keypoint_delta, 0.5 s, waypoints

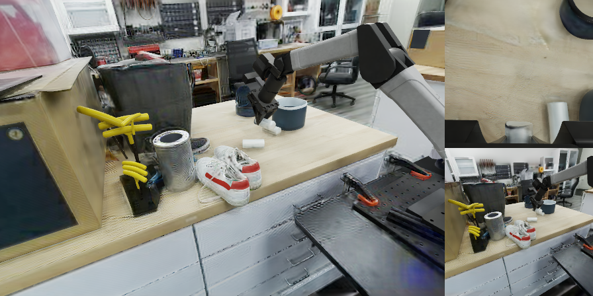R 127 330 790, -34 81 48, 82 0 57, 26. Camera 404, -4 48 87, 100 8 0

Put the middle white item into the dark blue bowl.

R553417528537496534497496498
